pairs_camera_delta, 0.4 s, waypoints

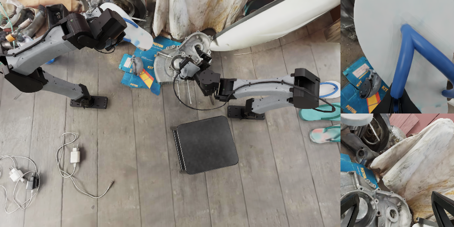R 81 -249 719, -43 -85 31, 61 -53 -59, 97. L -217 -336 684, 9 -54 84, 79 -47 -39, 5. Camera 890, 0 -19 -98

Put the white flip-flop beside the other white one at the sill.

R: position x=-54 y=+3 z=-17 rotation rx=+3.5 ry=+0.6 rz=-8.5 grip=+1 | L: position x=+30 y=+6 z=-18 rotation rx=+6.2 ry=+3.2 rz=-1.0 grip=-5
